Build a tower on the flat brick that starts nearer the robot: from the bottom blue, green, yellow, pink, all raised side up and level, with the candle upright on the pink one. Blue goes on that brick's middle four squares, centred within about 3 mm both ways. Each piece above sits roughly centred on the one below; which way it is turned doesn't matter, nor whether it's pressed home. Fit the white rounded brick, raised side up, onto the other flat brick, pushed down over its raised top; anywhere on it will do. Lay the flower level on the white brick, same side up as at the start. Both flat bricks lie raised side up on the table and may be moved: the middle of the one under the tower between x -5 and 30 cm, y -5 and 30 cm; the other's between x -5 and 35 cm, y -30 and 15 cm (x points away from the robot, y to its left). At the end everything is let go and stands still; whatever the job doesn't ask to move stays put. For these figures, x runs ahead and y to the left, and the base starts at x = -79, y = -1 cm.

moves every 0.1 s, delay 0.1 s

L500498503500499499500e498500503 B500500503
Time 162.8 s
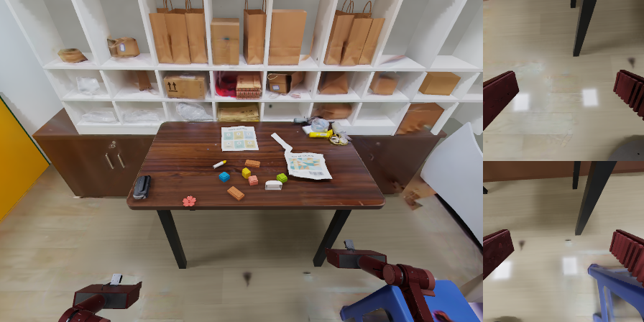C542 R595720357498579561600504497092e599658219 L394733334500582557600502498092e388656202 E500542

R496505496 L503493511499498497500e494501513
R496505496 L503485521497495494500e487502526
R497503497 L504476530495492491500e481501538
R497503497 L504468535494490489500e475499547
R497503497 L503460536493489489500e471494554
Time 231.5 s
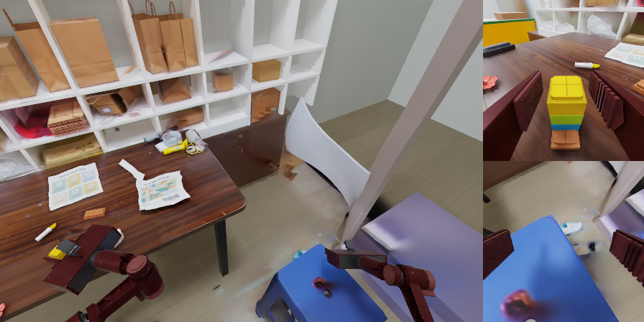C543 R597717355498579561600504498092e604655217 L371657327408528527528499596064e385649237 E500542

L500489500500500500512
L500489500
L500489500
L500488500e506502497
L500488500e508503496
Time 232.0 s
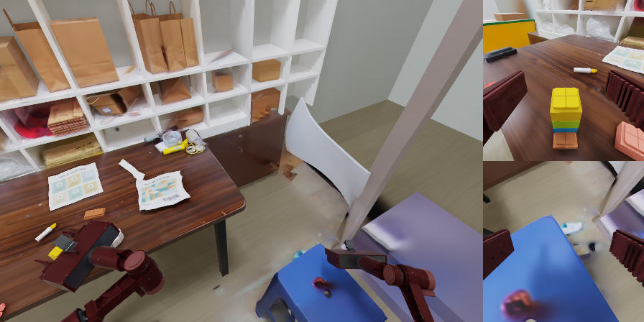C543 R597717355498579561600504498092e604655217 L371651326408528527528499596075e386650237 E500542

L501490500
L500494500
hold
hold
hold
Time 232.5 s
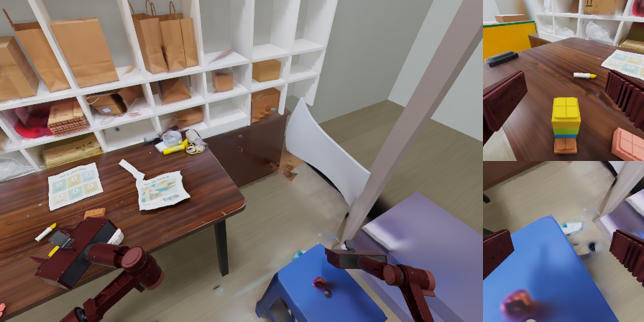C543 R597717355498579561600504498092e604655217 L371649326408528527528499596075e389650239 E500542

L518509513500505499500e503499507
L558528537499514496500e513496523
L586541549497520495500e521492534
L571532537497516497500e519493529
L531513515499507499500e508496513
L506502503
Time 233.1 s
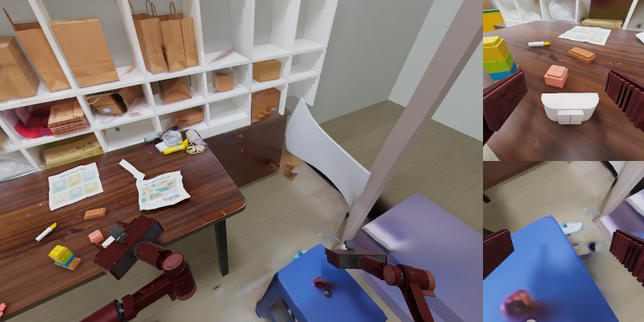C543 R598717355498579561600504498092e604655217 L401663343419534547550500587075e394648248 E500542

hold
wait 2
L499504499
L498509498500499500500
L499511498
L500510499
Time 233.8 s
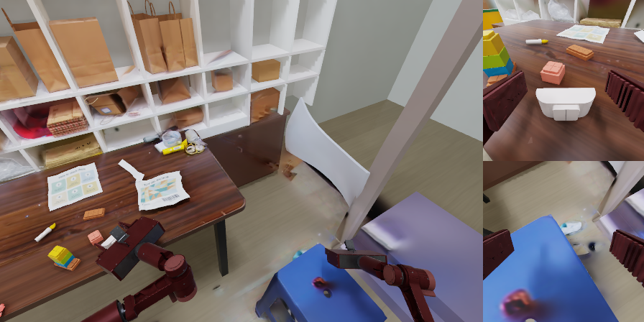C543 R597717355498579561600504498092e604655217 L399665342418534546549500587075e394648248 E500542

L500510500
L500510500
L500510500
L501510500
L501508500
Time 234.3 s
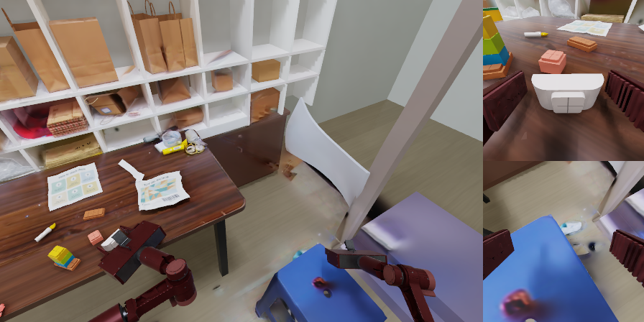C543 R597717355498579561600504498092e604655217 L399671342418534546549500587075e395648247 E500542

L500505500
L500503500
hold
L500501500500500500482
L500500500500500500482
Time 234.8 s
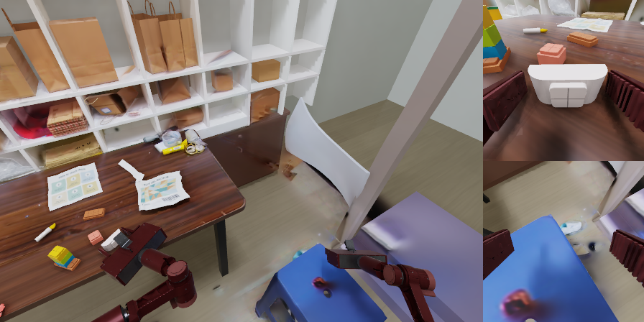C543 R597717355498579561600504498092e604655217 L399672342418534546549500587065e395648246 E500542

L500500500500500500493
L500500500500500500495
L500500500500500500495
L500500500500500500495
L500497500500500500505
L500494500
L500491500500497495500
L500489500499495491500
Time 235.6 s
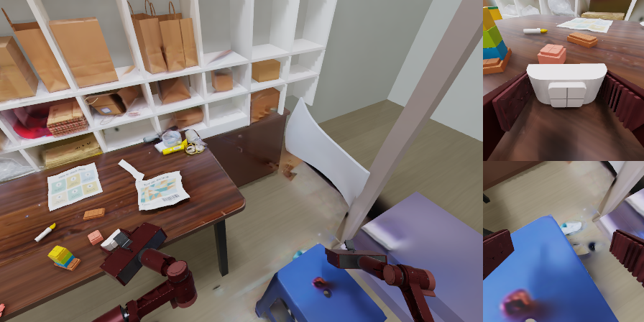C543 R597717355498579561600504498092e604655217 L399671342418536544547499588063e396648247 E500542

L501488500498493487500
L501489500498492484500
L501488500499491483500
L501489500498491483500
L502489500498491483500
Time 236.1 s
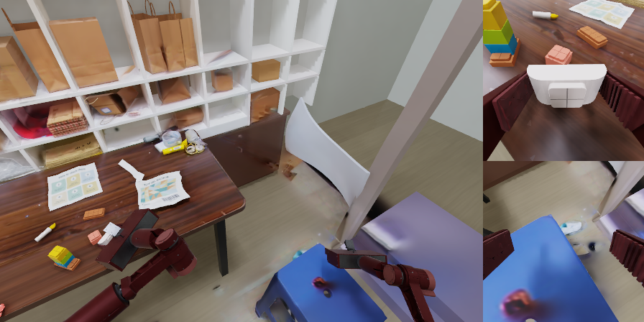C543 R597717355498579561600504498092e604655217 L400665341426560531532491594063e401647252 E500542

L502488500498491483500
L501488500498491483500
L501488501498491483500e517495513
L502488501498491483500e517494514
L503488500499491483500
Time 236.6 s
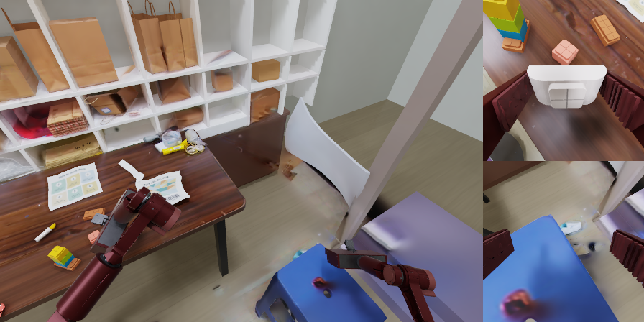C543 R597717355498579561600504498092e604655217 L400659341444582516512488599063e408644259 E500542

L502488500499491483500
L502488500498491483500
L501493501499495490500
L501497501500499497500
hold
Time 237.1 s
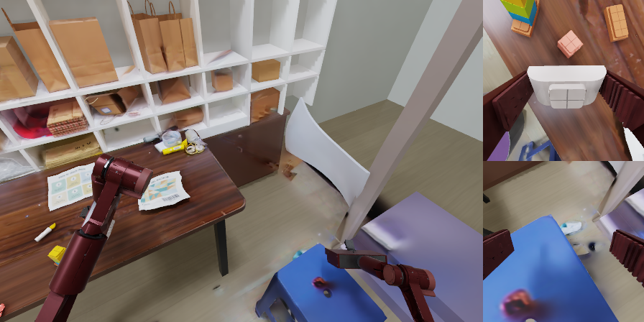C543 R597717355498579561600504498092e604655217 L401655341462592510498489599063e411640266 E500542

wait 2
L496503506500499499500e497498504
L488510519498498497500e488493513
L478516534497497494500e477486523
L468520544497495489500e468479530
L463520546497492485500e463474532
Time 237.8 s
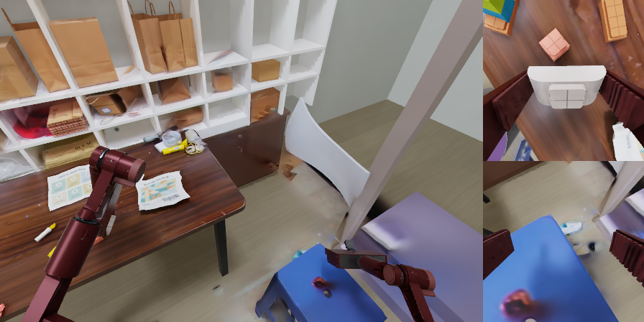C543 R597717355498579561600504498092e604655217 L393662354471596504493493600063e404635273 E500542

L464517543498489482500e462471531
L469511536500488481500e466471526
L477505528501489484500e473476519
L487501517501493490500e483484512
L495499507500498496500e493493505
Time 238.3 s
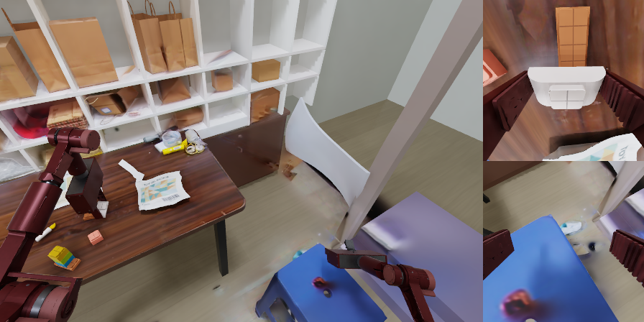C543 R597717355498579561600504498092e604655217 L379668370499600501474499597063e390624284 E500542

hold
hold
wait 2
L499501499
L499503499501499499500
L499504500
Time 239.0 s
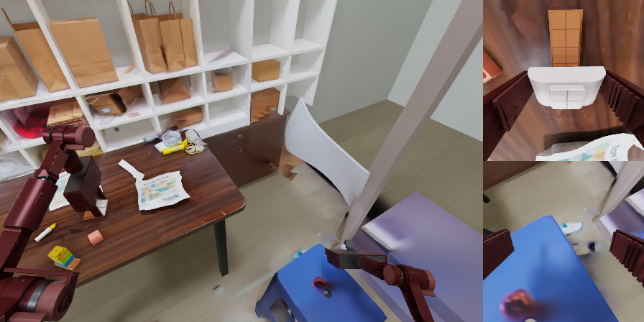C543 R597717355498579561600504498092e604655217 L379668371500600501474499597063e388623285 E500542

L499503500
L499502499
L499502499
L499503500
L499503500500500499500
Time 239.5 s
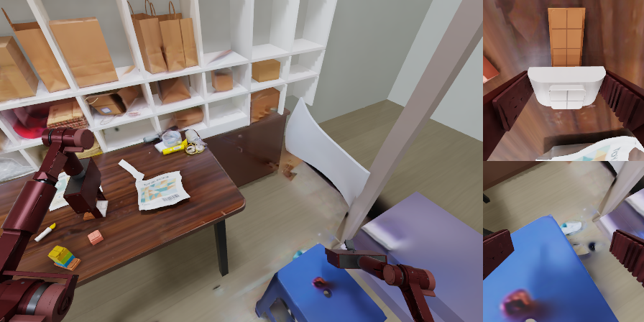C543 R597717355498579561600504498092e604655217 L379669371501600502473499596063e388624284 E500542

L499502500
L499502500
hold
L499501499501500499500
L498501499501500498500
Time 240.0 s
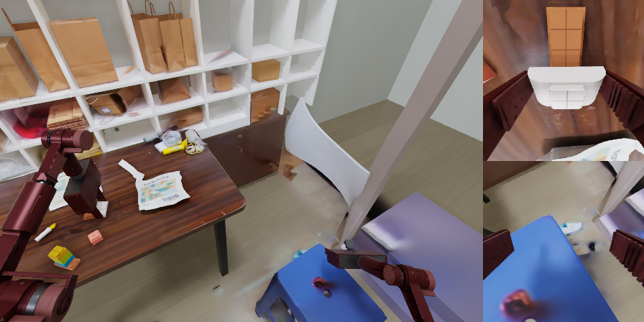C543 R597717355498579561600504498092e604655217 L379671370502600502473499596063e388624284 E500542

L498502499500500497500
L498501500
L498501500501500498500
hold
hold
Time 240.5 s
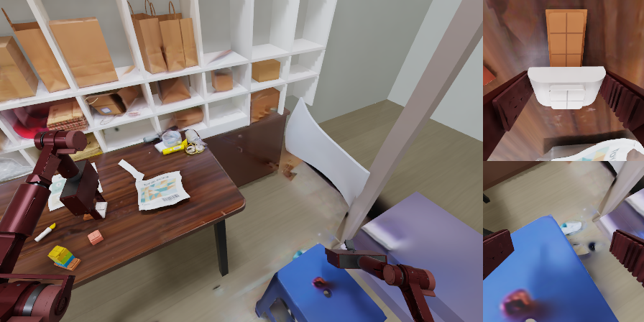C543 R597717355498579561600504498092e604655217 L378671370506600503473499596063e386624283 E500542

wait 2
L499500500
L498500500501500498500
L497500499501500496500
L496500499501500495500
L496500499501500496500
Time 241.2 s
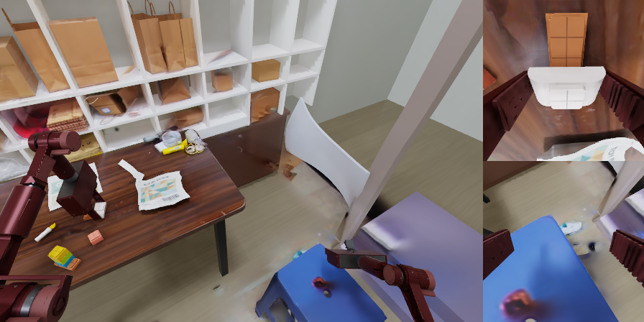C543 R597717355498579561600504498092e604655217 L377671370511599504473499596063e385625282 E500542

L497501499501500497500
L497501499501500497500
L497501500501500497500
L497501500501500497500
L498501499500500497500
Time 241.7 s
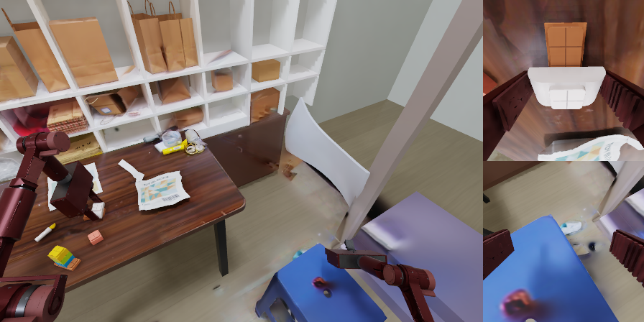C543 R597717355498579561600504498092e604655217 L375671370516598506473498596063e383625281 E500542

L497501499500500497500
L498500499
L498500499501500498500
L498501500501500497500
L497501499501500497500
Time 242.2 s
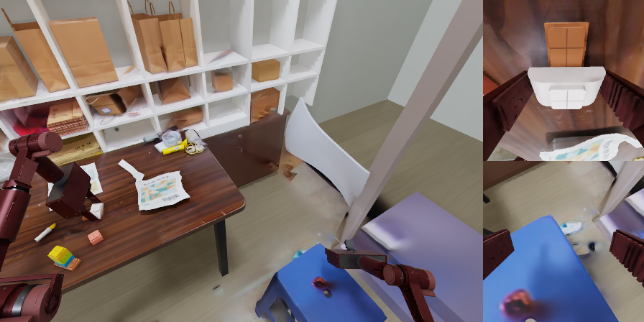C543 R597717355498579561600504498092e604655217 L374672369521598507473499596063e382625281 E500542

L498500499501500497500
L498501500
L498501500500500497500
hold
L498500499501500498500
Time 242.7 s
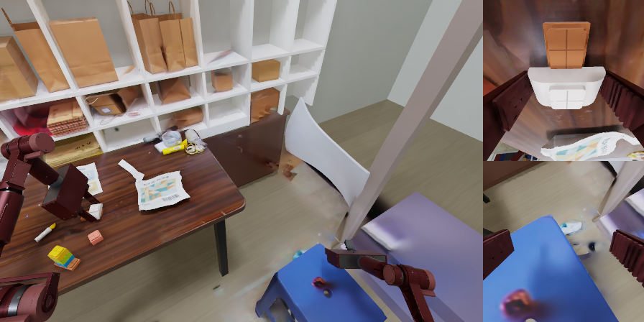C543 R597717355498579561600504498092e604655217 L373672369525596508473499596063e380626280 E500542

L498500499502500497500
L498501499501500496500
hold
hold
hold
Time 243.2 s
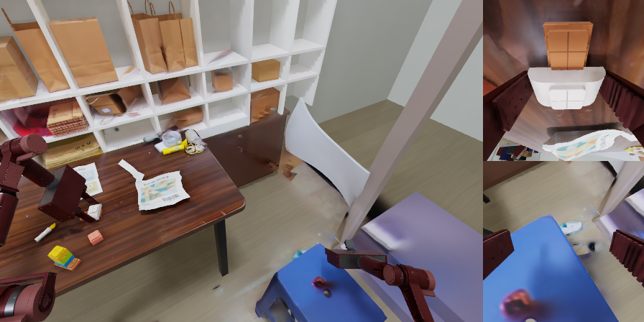C543 R597717355498579561600504498092e604655217 L373673369529595509474499596063e379626280 E500542

hold
L500500501
L500499501500500499500
L500499501500500499514
L500500501500500499513
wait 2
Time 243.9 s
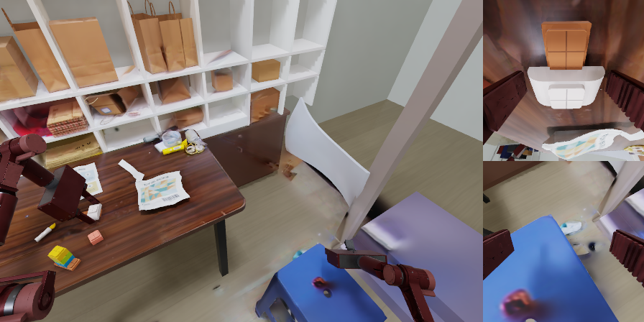C543 R597717355498579561600504498092e604655217 L373673369530595509474500596076e379625280 E500542

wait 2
L500497500
L500494500
L500492500
L500490500
L500489500
